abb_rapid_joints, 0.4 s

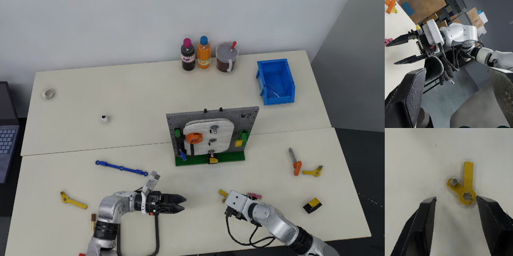R joints -27 -56 26 -34 37 64 20, 267 -107 45, 41 46 -79, 84 -52 14, 40. L joints -46 50 -22 15 -71 66 -72, 252 57 179, -14 -99 2, -54 9 84, 61. Camera 79 22 1017, 44 -2 -90, -8 -100 -2
T_ROB_R: MoveAbsJ [-27.4,-56.0,25.6,-34.3,37.3,63.8,19.9], vmax, fine, tool0;
T_ROB_R: g_MoveTo 39.7;
T_ROB_L: MoveAbsJ [-46.1,50.3,-22.2,14.7,-71.4,65.7,-72.4], vmax, fine, tool0;
T_ROB_L: g_MoveTo 61.1;

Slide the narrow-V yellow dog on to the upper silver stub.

T_ROB_R: MoveAbsJ [-47.1,-61.7,43.1,-22.1,27.6,55.3,42.5], vmax, fine, tool0;
T_ROB_R: g_MoveTo 40.1;
T_ROB_L: g_MoveTo 62.1;
